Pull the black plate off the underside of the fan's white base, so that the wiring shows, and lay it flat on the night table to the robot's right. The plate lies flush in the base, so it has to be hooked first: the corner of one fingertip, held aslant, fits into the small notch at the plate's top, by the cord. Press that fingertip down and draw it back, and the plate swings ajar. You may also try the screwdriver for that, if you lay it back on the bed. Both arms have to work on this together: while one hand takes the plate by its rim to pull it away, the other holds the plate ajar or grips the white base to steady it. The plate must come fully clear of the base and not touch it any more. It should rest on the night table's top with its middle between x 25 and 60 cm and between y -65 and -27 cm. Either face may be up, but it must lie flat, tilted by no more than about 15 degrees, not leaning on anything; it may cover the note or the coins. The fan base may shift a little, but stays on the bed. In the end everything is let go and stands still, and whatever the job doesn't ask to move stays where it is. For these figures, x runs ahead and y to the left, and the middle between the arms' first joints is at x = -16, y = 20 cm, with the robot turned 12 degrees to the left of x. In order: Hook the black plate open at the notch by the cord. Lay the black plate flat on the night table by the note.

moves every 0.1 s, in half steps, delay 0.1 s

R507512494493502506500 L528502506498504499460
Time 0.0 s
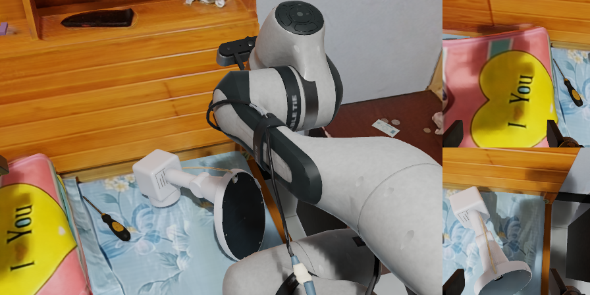C543 R511664442483589542592500538089e554614299 L387664397484588545593497538089e461614265

R512524488486506511500 L553502513498510499460
R517536481480510515500 L583504519496516498460
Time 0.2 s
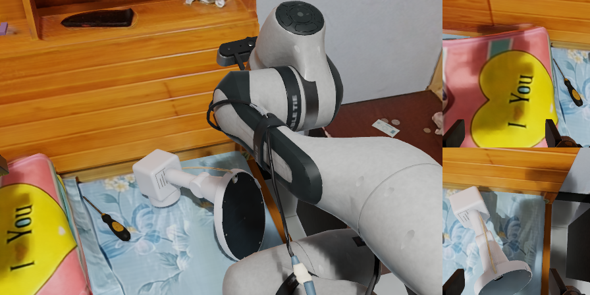C543 R511665442483589541593500538089e555614299 L388664397484588545593498537080e461614264

R519542478474510519500 L604504522495518496460
R521542477471512520500 L614502520495518496460
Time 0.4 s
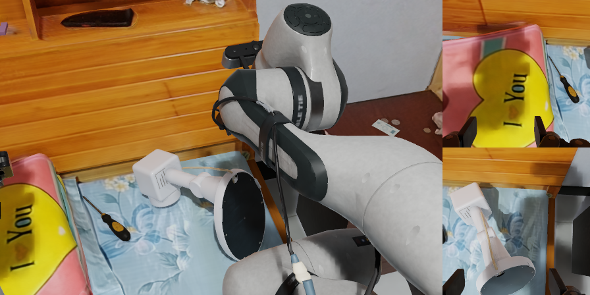C543 R512668441480591538593506536089e555614300 L393664399485588545594499533060e460615264

R517530481478510514500 L587500512497512497470
R516528483478510514500 L586500509497512497480
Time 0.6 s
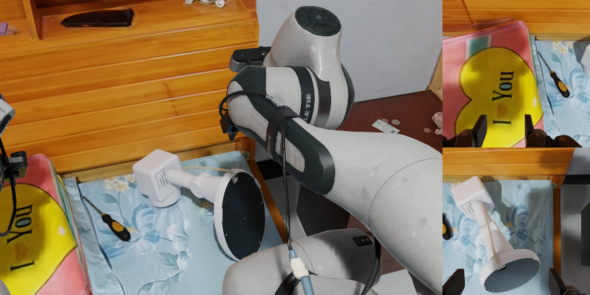C543 R513671439477592532594512533089e556613301 L400665401488589544596499528039e458615263

R515530480477510516500 L589500511496514494490
R518534479474512519500 L603502515496516494500
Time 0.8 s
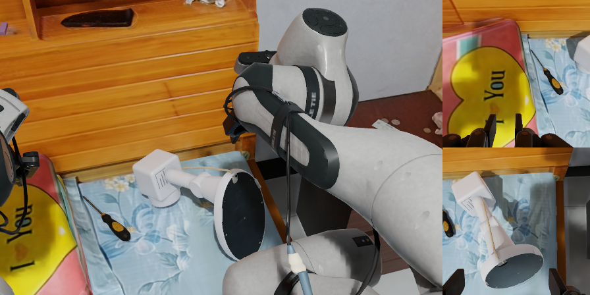C543 R514673438474592529594516531089e556612301 L405665402489589543597500525024e457615262

R515526485480510515500 L583500510498512495500
R514526484478510514500 L585500511496512494500
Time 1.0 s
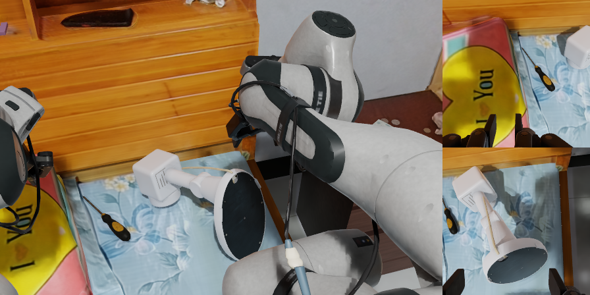C543 R515676437471593525594522527089e556611302 L411666403492590543598499520024e455615261

R513528481477510516500 L589500511493514495500
R515530480474510519500 L603502515493516495500
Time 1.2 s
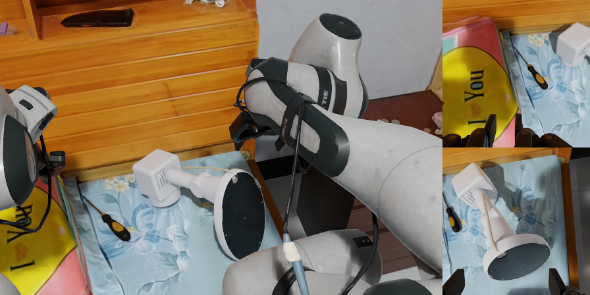C543 R516677437469593522594525525089e556611303 L415666404493590543598499518024e454615260

R513522486480508515500 L584498513493512495500
R513522486477508516500 L585500516493514495500
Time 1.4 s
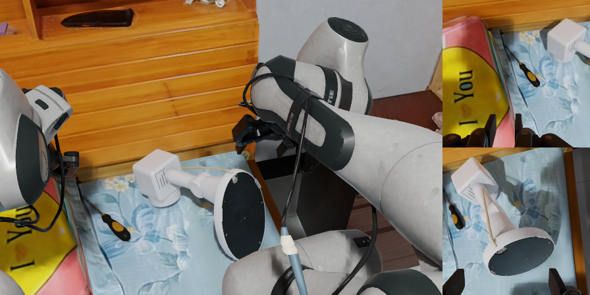C543 R516680435466592518593530521089e556610304 L421667405495590542599499514024e452615260

R511522485477508516500 L590500518492516494500
R514524484474510519500 L603502519490518493500
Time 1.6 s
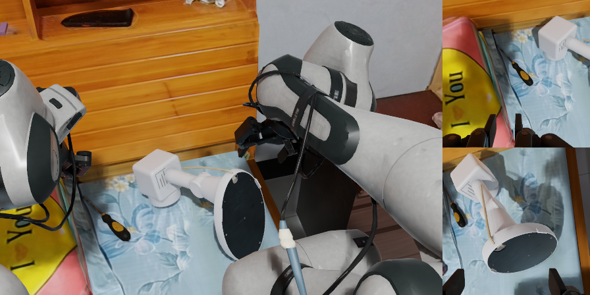C543 R517683434462592514592535517089e556608306 L427667406497591541600500509024e450614260

R513516490478508514500 L583500515492514494500
R513516490478508514500 L587502516492516494500
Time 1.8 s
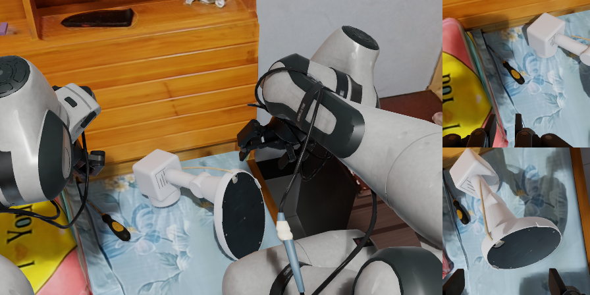C543 R518685433459591510591540512089e556607308 L434668407499592540600499504024e448612261

R511516490477508516500 L590502518492518494500
R512520488474508519500 L604504522492520494500
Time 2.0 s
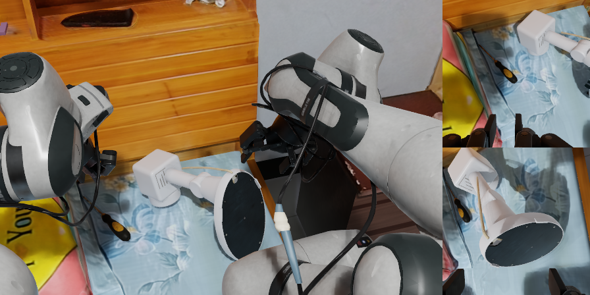C543 R518687432456590507590543508089e556605310 L439668408501592539600499500024e446611262

R510514491480506515500 L583500519493516495500
R510514493479506517500 L584502522492518494500
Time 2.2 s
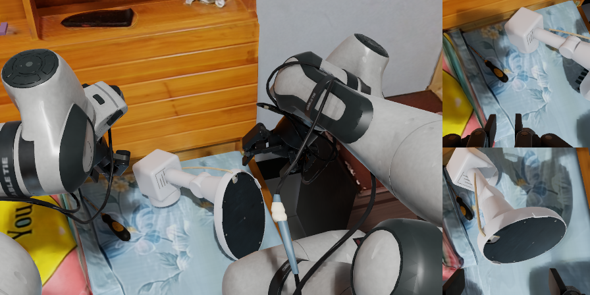C543 R518689431453588504588546504089e556604311 L443669409503593537600498496024e444609264

R506514492477506518500 L590504524492520494500
R504518491475506522500 L603508528492524494500
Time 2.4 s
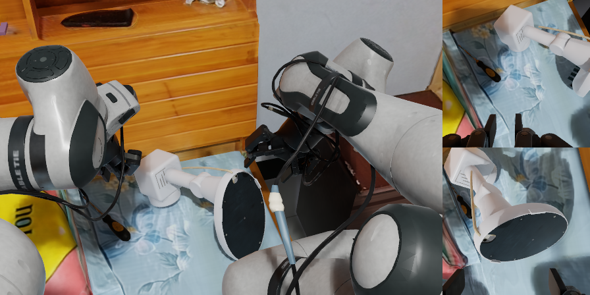C543 R519690430451587501587549500089e556603313 L448670410505593535600498492024e443607266

R504512495480504515500 L583504526493520495500
R503512497479504517500 L585508526493524495500
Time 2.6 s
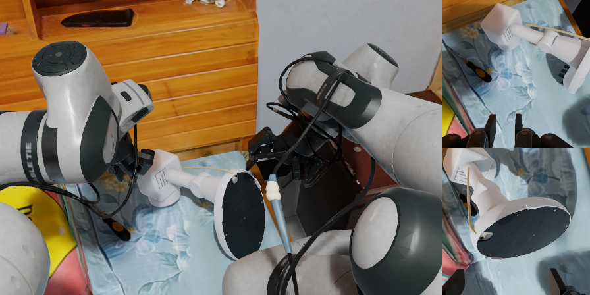C543 R520693429446584497584554493089e556601316 L456671411508594532599497486024e441603270

R500512496479504519500 L588508528494526493500
R500514496475506522500 L603512530494532493500
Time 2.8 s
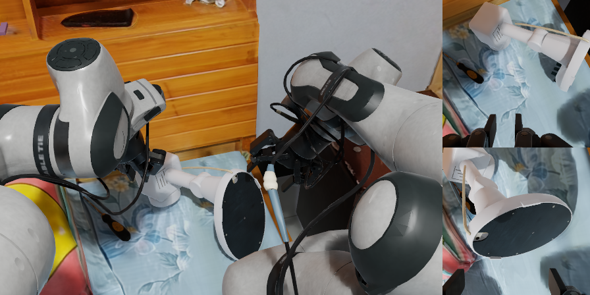C543 R520695429443582494582556489089e556599319 L461672412509595530598496481024e440601273

R501510498482502516500 L583508526496524494500
R501512498479504517500 L585510526493528495500
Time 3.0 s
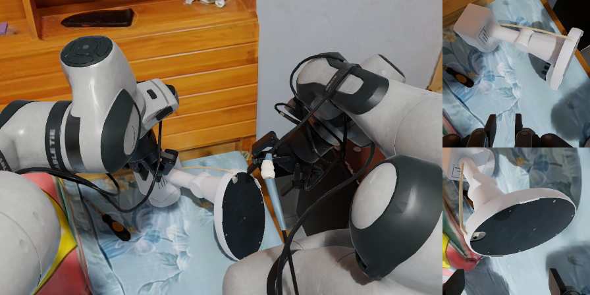C543 R520696428440579492579559485089e557598322 L465673413512595528597495476024e439599276

R499512497477504518500 L588514528492532494500
R497514497475506522500 L594514529492534494500
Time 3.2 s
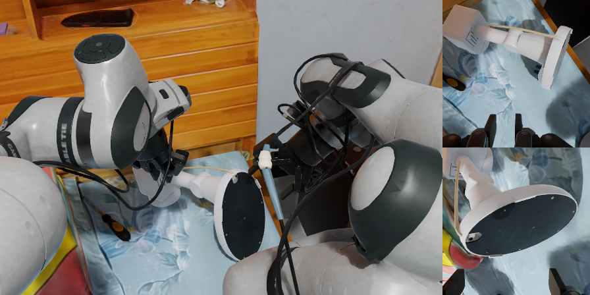C543 R519698427436576489577561480089e557596326 L472674414514596525595494469024e438596281

R499518497472508523500 L603522530490538493500
R496522498470510524500 L606526532488542493500
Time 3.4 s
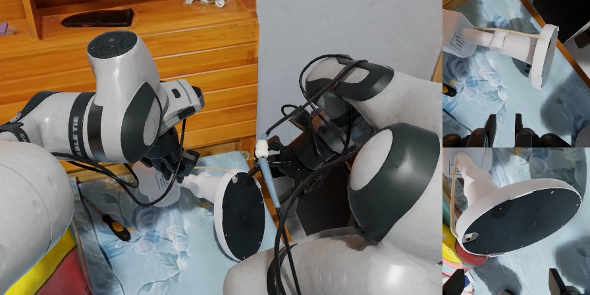C543 R519699427433573487574563476089e557595329 L476675415516596523593493464024e437594284

R497518501473506521500 L592524530490536493500
R497520503477506518500 L590528529490540493500
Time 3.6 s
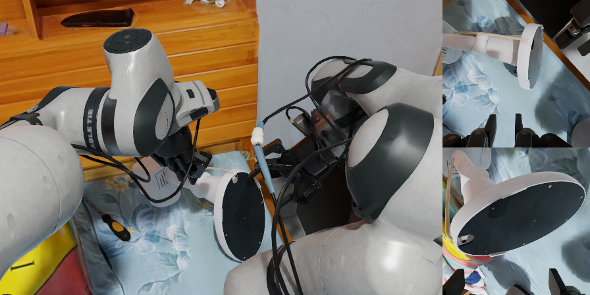C543 R518701426427567483568566467089e557593335 L484678417519597517588491454024e437591292

R497520503479504517500 L586530527488542493500
R498514504484502512500 L573524523491534491500
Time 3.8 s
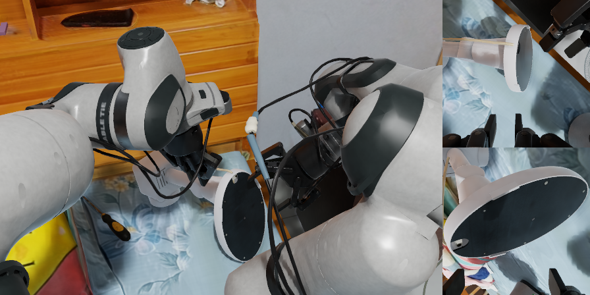C543 R518703426424563481564566462089e556592341 L489681418521597512583489446024e437589299

R496514505490500509500 L565526522494522493500
R493512506496500505500 L555526518498514495500
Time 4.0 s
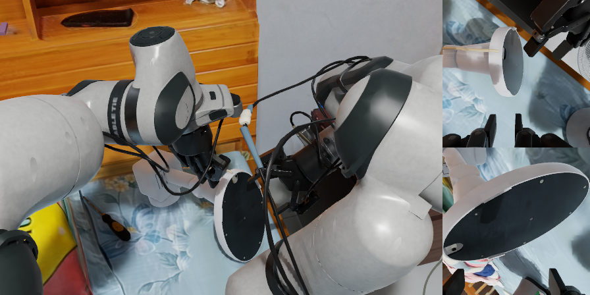C543 R517705425423560480562566459089e555590346 L493683419522597508579487440024e437587305

R491510505 L551524514500508496500
R491508505e487494529 L547520512500506496500
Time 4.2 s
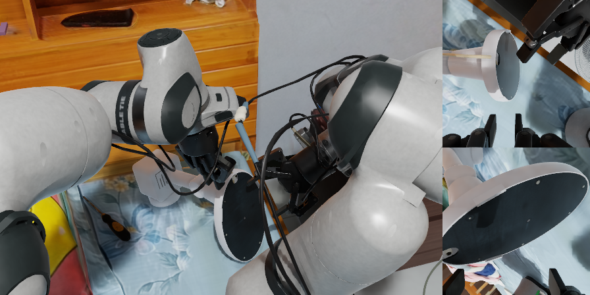C543 R517707425422559479562566458089e554590349 L496686420523597506577486438024e438587309

R493508506e489496526 L539512511502504496500
R495506507 L533510510
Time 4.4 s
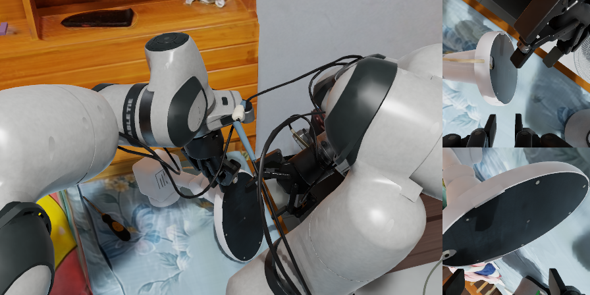C543 R516707425422559479562566457089e554589350 L498688420523597506576486437024e438586311

R496502505 L529510508
R497500507 L525510507
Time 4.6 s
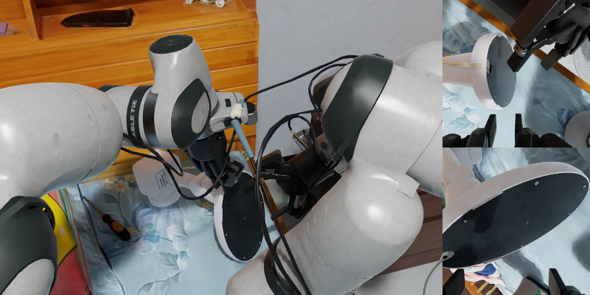C543 R516708425422559478562566457089e553589351 L500689421523597506576486436024e439586313

R497498507 L525512507
R497496507 L524512506
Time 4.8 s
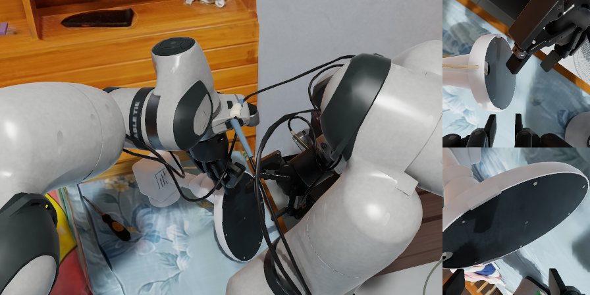C543 R516708425422559478561566457089e553589351 L501690421523597506576486436024e439586314

R498498505 L522510505
R498498504 L518504504
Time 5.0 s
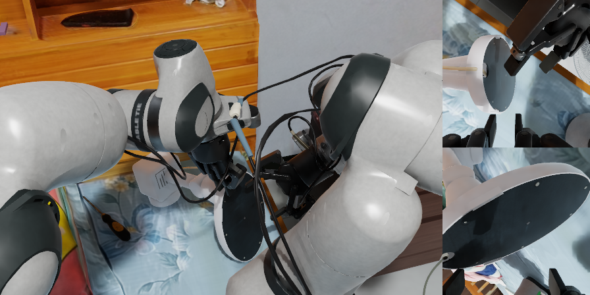C543 R516708425422558479561567457089e553589351 L501691421523597506576486436024e439586314

R500498504 L516500503
L514496502
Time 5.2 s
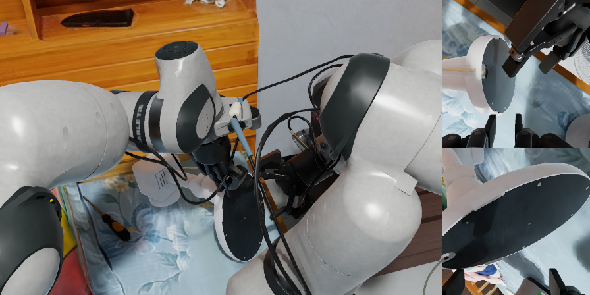C543 R516708426421558479561567458089e553589352 L501692422523597506575486436024e439586315

L514494502
L514494502
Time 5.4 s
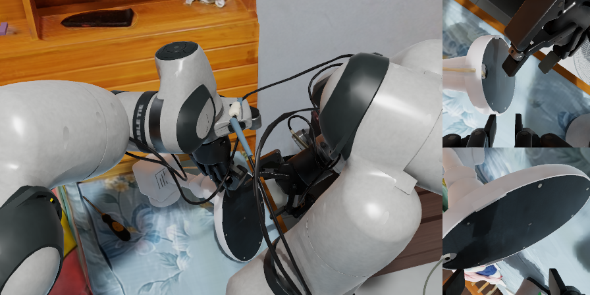C543 R516708426421558479561567458089e552589352 L502692422523597506575486436024e439586315

L513496501
L509496500
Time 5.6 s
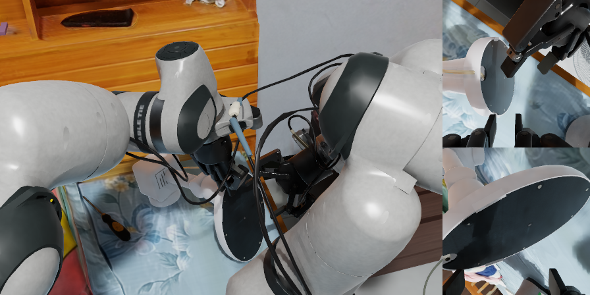C543 R516708426422558479561567458089e552589352 L502692422524597506575486436024e439586315

L506498501
hold
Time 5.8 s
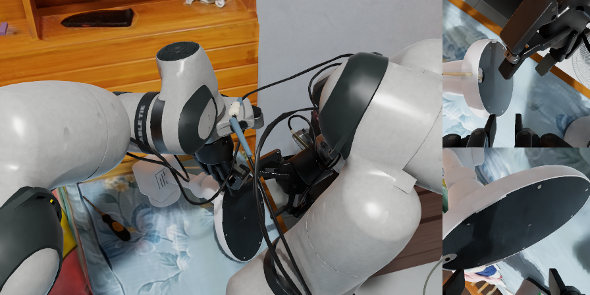C543 R516708426422558479561567458089e552589352 L503692422524597506575485436024e439586315

hold
hold
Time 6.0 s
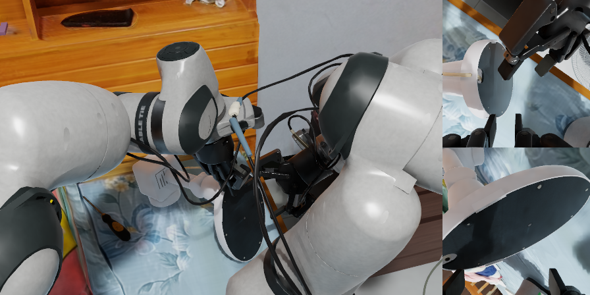C543 R516708426422558479561567458089e552589352 L503692422524597507575485436024e439586315

hold
R485498504
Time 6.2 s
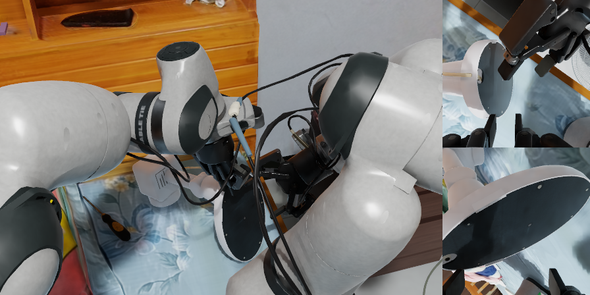C543 R516708426422558479561567458089e552589352 L503692422524597507576485436024e439586315

R471494511501500503500
R465500515
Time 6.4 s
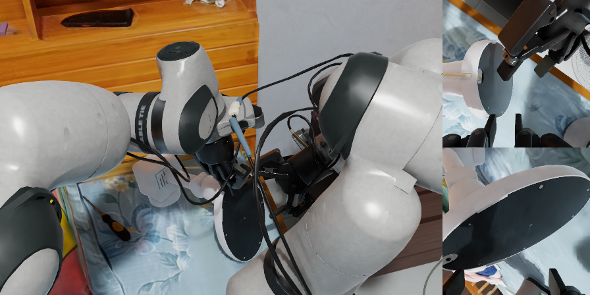C543 R515708426421558479561567458089e552589352 L503692422524597507576485436024e439586315

R467508516
R480514511
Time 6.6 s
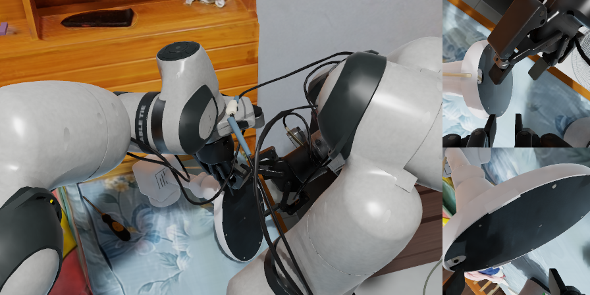C543 R512707427420557479560568458089e552589353 L504692422524597507576485436024e439586315

R491518511
R494516513
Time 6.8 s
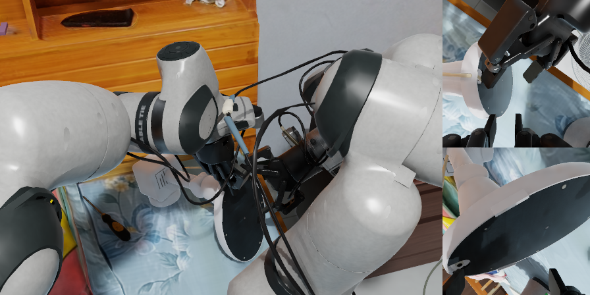C543 R510707428420556478560569458089e552589354 L504692422524597507576485436024e439586315

R497514512
R499512513
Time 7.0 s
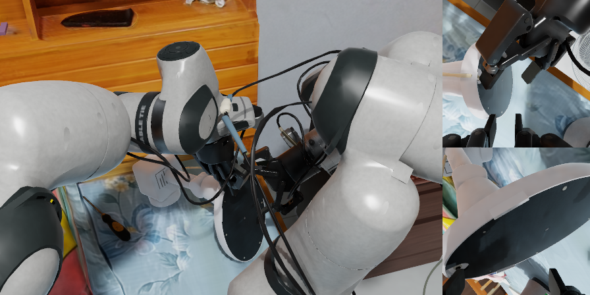C543 R509708428420556478560568458089e551588355 L504692422525597507576485436024e439586316

R498510510
R500510511
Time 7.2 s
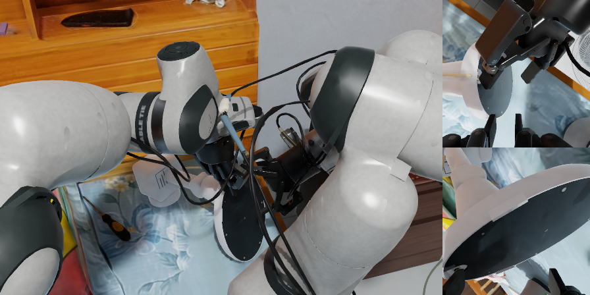C543 R509708428420556478560568458089e551588356 L504692422525597507576485436024e439586316

R500508511
R500508511
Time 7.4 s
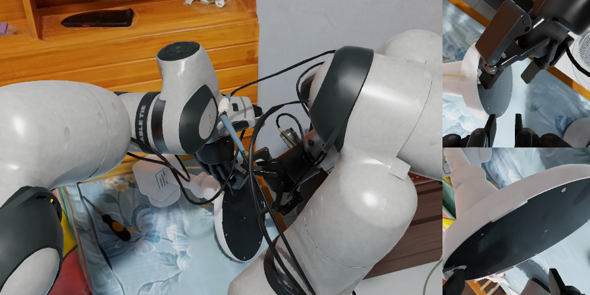C543 R509708428420556478560568458089e550588356 L504692422525597507576485436024e439586316

R500510509
R500510504
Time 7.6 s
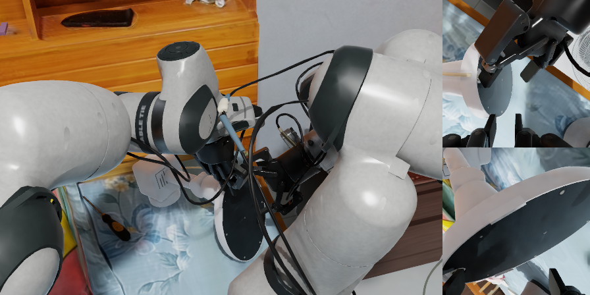C543 R510709429421557478561568458089e550588357 L504692422525597507576485436024e439586316

R500514500
R503518497
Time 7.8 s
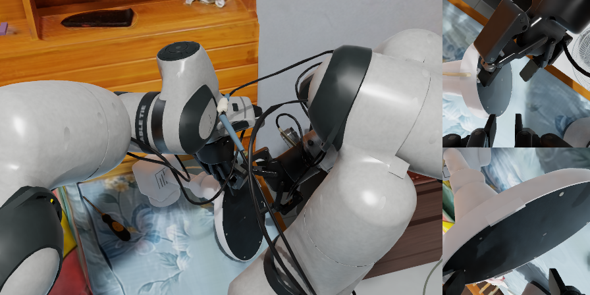C543 R510709429421557479560568459089e550588357 L504692422525597507576485436024e439586316

R503518497
R504522495
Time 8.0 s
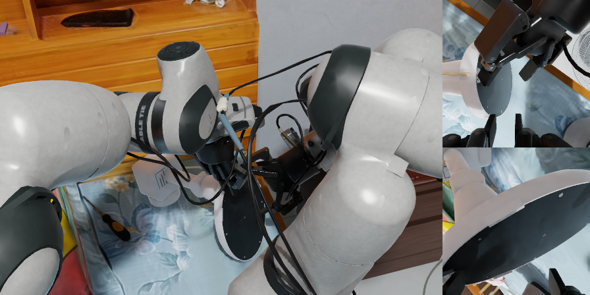C543 R510709429421557479560568459089e550588357 L504692422525597507576485436024e439586316

R503522493
R503520493
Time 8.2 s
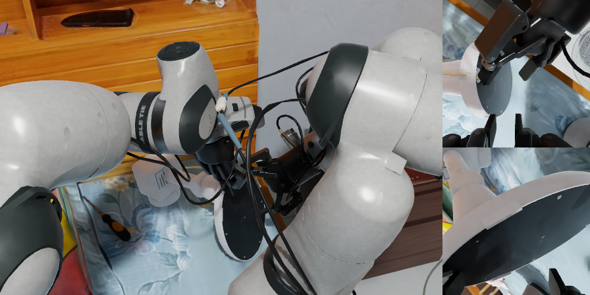C543 R510710429420557480560569459089e550588358 L504692422525597507576485436024e439586316

R504520491
R504520491
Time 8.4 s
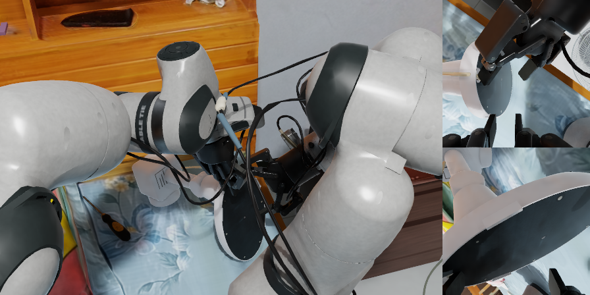C543 R510710429420557480560569460089e550588358 L504692422525597507576485436024e439586316

R504520491
R504520491
R504520491
R504520491
R504520491
R504520491
R504520491
R504520491
R504520491
R504520491
R507520490
R507518488498500499500 L500502500
R510518487
R511518485 L500504500
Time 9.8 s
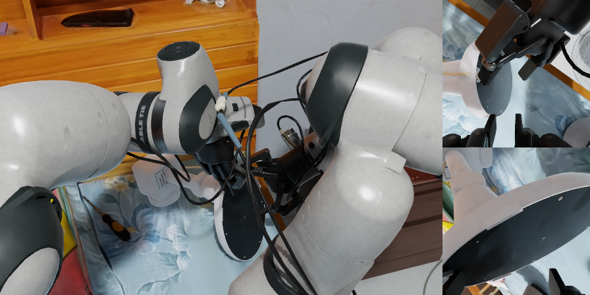C543 R510710430420557480559570460089e550588358 L504692422525597507576485436024e439586316

R512518483499500502500 L500506500
R514516482 L500506500
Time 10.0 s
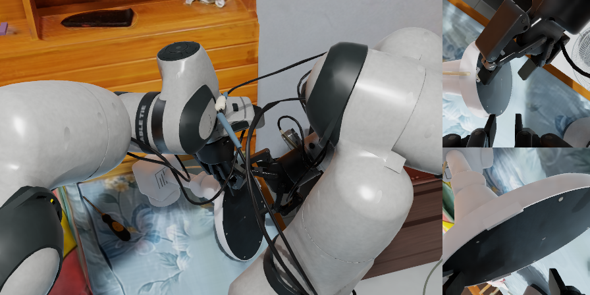C543 R510710430420556481559570460089e550588358 L504692422525597507576485436024e439586316

R515516480499500502500 L500506500
R517514477499500502500 L501506503
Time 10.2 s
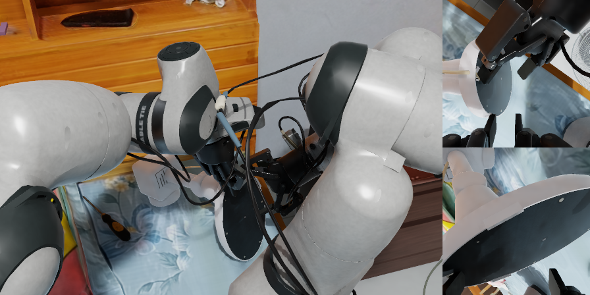C543 R510710430419556481558571461089e550588359 L504692422524597506576485436024e439586316

R518514475501500503500 L501506503
R519514471500500504500 L501506503
